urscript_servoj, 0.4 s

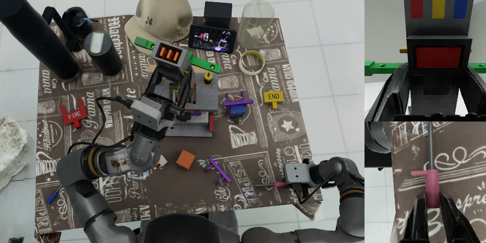R joints -43 -93 86 21 42 -38 68, 155 -282 37, -15 47 -87, 99 3 -16, 14. L joints -79 52 -34 -33 -86 19 56, 335 24 408, 87 -35 35, -39 -92 5, 44. Camera 103 1 873, 27 2 -96, 1 -100 -2
servoj([-0.7585, -1.6278, 1.5006, 0.3634, 0.7338, -0.6654, 1.1945]) # right
rq_move(212) # right
servoj([-1.3747, 0.9113, -0.6000, -0.5741, -1.5051, 0.3266, 0.9831]) # left
rq_move(118) # left

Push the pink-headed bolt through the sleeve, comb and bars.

servoj([-0.7586, -1.6278, 1.5006, 0.3633, 0.7338, -0.6641, 1.1946]) # right
rq_move(255) # right
servoj([-1.4784, 0.8566, -0.5799, -0.4484, -1.7131, 0.5564, 1.0601]) # left
rq_move(255) # left
